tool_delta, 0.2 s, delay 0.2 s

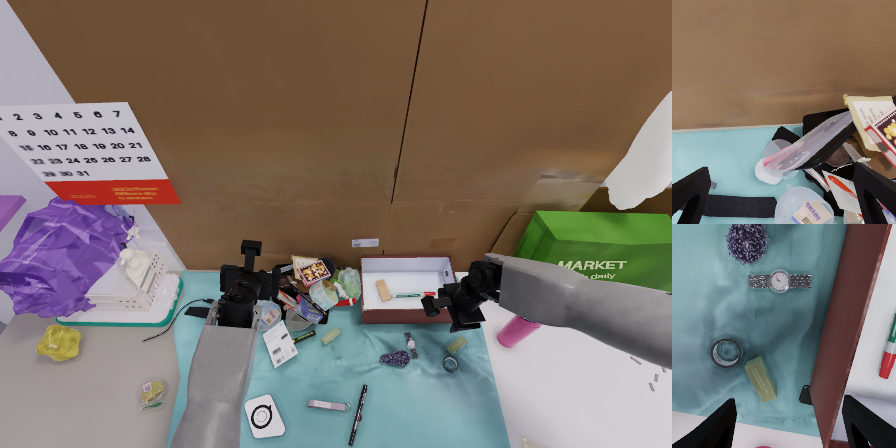R 285 816 353, -17 99 -2, -18 -2 98, 64. L -209 722 437, -7 61 79, 99 15 -3, 89. Base. Camera 968, 0 77 63, 100 1 0

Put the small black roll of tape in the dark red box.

R487448521503490492501 L500500500500500500501 B500500500
